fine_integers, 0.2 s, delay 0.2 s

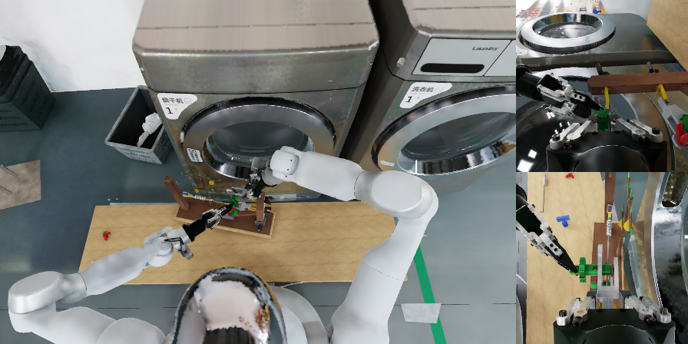R 508 18 449, 8 48 -87, 99 -17 0, 30. L 462 66 444, 56 -83 -5, -2 5 -100, 12. Camera 41 -41 1491, 47 1 -88, -3 -100 -2
50805,1841,44855,-21146,-17751,-5444,3020,46230,6650,44375,-5852,19375,-18300,1185

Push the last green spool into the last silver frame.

50808,1780,44800,-21161,-17749,-5435,0,47348,6460,44453,-5856,19336,-18320,0
